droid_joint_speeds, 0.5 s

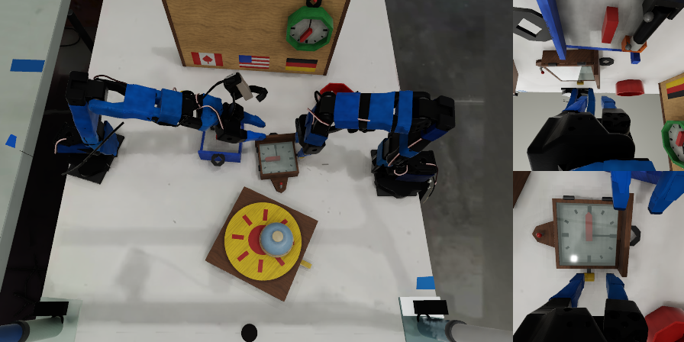R joints 12 -10 26 66 -69, 32 -115 52, 2 14 -99, 98 20 5, 23. L joints -21 16 11 7 93, 51 -29 79, 11 -83 -55, 99 13 0, 19. Camera -258 -45 623, 37 2 -93, 7 -100 0

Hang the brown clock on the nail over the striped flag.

[0.59, -1.46, 0.76, -0.59, 1.09, 0.80, -0.01, 0.39, -0.28, -0.11, -0.01, 0.84]
